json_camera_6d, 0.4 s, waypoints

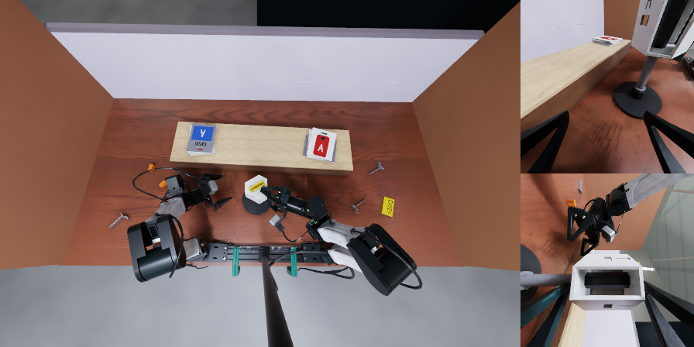R 14 77 742, -94 -32 11, 0 -34 -94, 98. L -149 59 833, 86 -28 44, 43 85 -30, 98. Camera 896, 1 -34 -94
{"right": {"position": [0.014, 0.077, 0.742], "rotation": [-0.339, 0.886, -0.316, 0.000, -0.336, -0.942], "gripper": 0.098}, "left": {"position": [-0.149, 0.059, 0.833], "rotation": [0.288, -0.448, -0.847, 0.429, 0.851, -0.304], "gripper": 0.098}}

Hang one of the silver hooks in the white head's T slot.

{"right": {"position": [0.064, 0.070, 0.736], "rotation": [-0.339, 0.892, -0.299, -0.013, -0.322, -0.947], "gripper": 0.098}, "left": {"position": [-0.186, 0.034, 0.811], "rotation": [0.348, -0.594, -0.725, 0.685, 0.689, -0.235], "gripper": 0.098}}
